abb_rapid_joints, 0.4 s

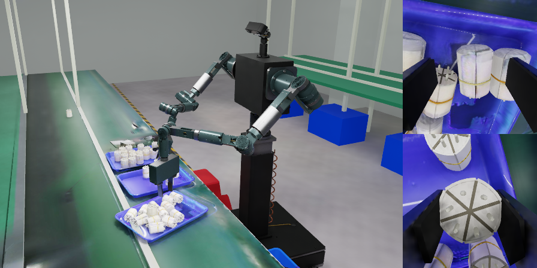R joints -45 95 42 -68 14 90 54, 549 -71 80, 34 -5 -94, -14 -99 0, 36. L joints -135 -88 141 -61 -35 92 15, 591 233 71, -1 -1 -100, -84 -55 1, 58. Camera 950 1675 884, -32 -88 -34, -94 35 0
T_ROB_R: MoveAbsJ [-44.9,94.8,41.8,-67.7,13.8,90.4,53.6], vmax, fine, tool0;
T_ROB_R: g_MoveTo 35.9;
T_ROB_L: MoveAbsJ [-135.4,-88.2,141.2,-61.0,-35.3,92.0,14.9], vmax, fine, tool0;
T_ROB_L: g_MoveTo 57.5;

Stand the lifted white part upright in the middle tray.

T_ROB_R: MoveAbsJ [-45.6,94.9,41.3,-66.4,13.1,88.5,53.8], vmax, fine, tool0;
T_ROB_R: g_MoveTo 24.7;
T_ROB_L: MoveAbsJ [-135.2,-88.8,141.4,-59.2,-34.7,90.8,14.3], vmax, fine, tool0;
T_ROB_L: g_MoveTo 45.1;
